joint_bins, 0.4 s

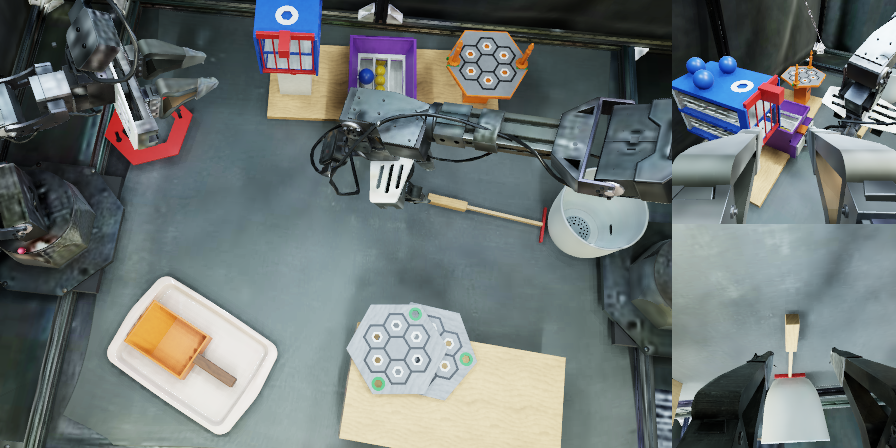R joints -15 37 -17 -5 98 -6, 120 -91 58, -4 -49 -87, 99 -13 2, 42. L joints 29 -55 61 11 8 -11, 150 215 272, 49 -83 -27, -86 -51 0, 29. Camera -225 24 916, 29 2 -96, 10 -99 1

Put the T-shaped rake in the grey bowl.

128 129 131 128 126 128 165 129 128 128 122 128 134 117
